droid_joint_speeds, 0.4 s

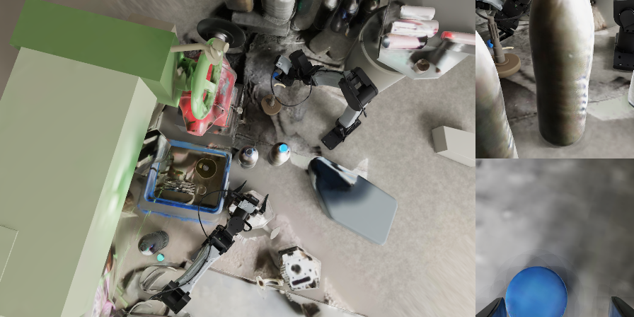R joints -1 99 45 1 -12 -16, 397 -370 27, 60 20 -78, 34 -94 1, 50. L joints -83 43 20 11 -9 -1, 65 96 210, 28 -94 -20, -96 -28 -1, 97. Camera 70 182 1502, 10 -9 -99, -66 -75 0

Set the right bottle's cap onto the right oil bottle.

[0.00, 0.06, 0.03, 0.02, -0.01, 0.00, 0.51, 0.00, 0.00, 0.00, 0.00, 0.00, 0.00, 0.01]
